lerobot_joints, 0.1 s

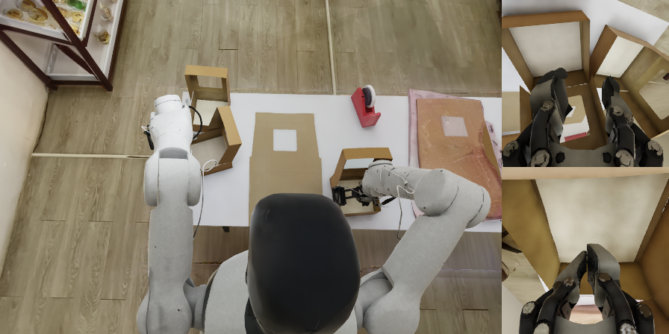R joints -134 67 87 -105 -23 -23 6, 356 -348 58, 0 0 -100, 100 4 0, 0. L joints -41 -94 103 -72 159 39 -3, 567 292 191, 25 2 -97, 92 31 24, 39. Camera 56 58 1252, 33 0 -94, 0 -100 0
{"right_j1.pos": -133.9, "right_j2.pos": 66.9, "right_j3.pos": 87.0, "right_j4.pos": -104.5, "right_j5.pos": -23.4, "right_j6.pos": -22.7, "right_j7.pos": 5.7, "right_grip.pos": 0, "left_j1.pos": -41.3, "left_j2.pos": -93.7, "left_j3.pos": 102.9, "left_j4.pos": -71.9, "left_j5.pos": 158.9, "left_j6.pos": 38.7, "left_j7.pos": -2.5, "left_grip.pos": 32}

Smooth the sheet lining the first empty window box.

{"right_j1.pos": -136.2, "right_j2.pos": 66.1, "right_j3.pos": 88.0, "right_j4.pos": -103.5, "right_j5.pos": -23.9, "right_j6.pos": -21.9, "right_j7.pos": 6.4, "right_grip.pos": 0, "left_j1.pos": -41.3, "left_j2.pos": -93.7, "left_j3.pos": 102.9, "left_j4.pos": -71.9, "left_j5.pos": 158.9, "left_j6.pos": 38.7, "left_j7.pos": -2.5, "left_grip.pos": 33}
